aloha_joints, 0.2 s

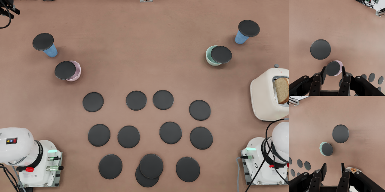R joints -13 13 -11 -92 25 92 -28, 573 -643 361, -2 43 -90, 2 -90 -43, 39. L joints 6 4 10 -108 -27 106 18, 568 587 341, 8 -43 -90, 12 -89 44, 40. Camera -90 17 1032, 36 1 -93, -1 -100 -2
[0.107, 0.068, 0.174, -1.883, -0.474, 1.847, 0.306, 0.45, -0.223, 0.233, -0.187, -1.604, 0.445, 1.600, -0.486, 0.44]

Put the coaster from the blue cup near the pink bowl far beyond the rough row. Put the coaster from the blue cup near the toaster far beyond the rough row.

[0.158, 0.118, 0.206, -1.934, -0.634, 1.866, 0.469, 0.45, -0.279, 0.354, -0.184, -1.550, 0.581, 1.575, -0.573, 0.45]
